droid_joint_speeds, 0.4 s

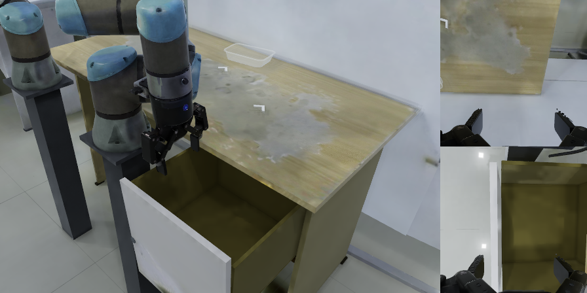R joints -42 -118 145 -114 -87 -41, -44 -503 92, 9 0 -100, 100 -1 9, 87. L joints 73 -127 111 -103 -81 -16, 372 297 423, 49 2 -87, -3 100 0, 88. Camera -457 -972 578, 61 53 -58, 67 -74 3

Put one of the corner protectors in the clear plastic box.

[0.84, -0.10, 0.00, 0.01, -0.12, 0.16, 0.13, 0.00, 0.00, 0.00, 0.00, 0.00, 0.00, 0.00]
